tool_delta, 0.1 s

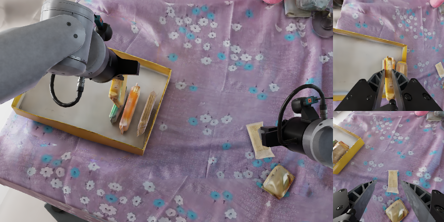R 258 750 277, -23 87 44, 96 14 23, 54. L -76 721 377, 21 94 25, 97 -17 -16, 14. Camera 859, 4 92 39, 100 -4 0

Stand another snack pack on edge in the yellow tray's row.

R477509521493500498501 L499480500512496512496
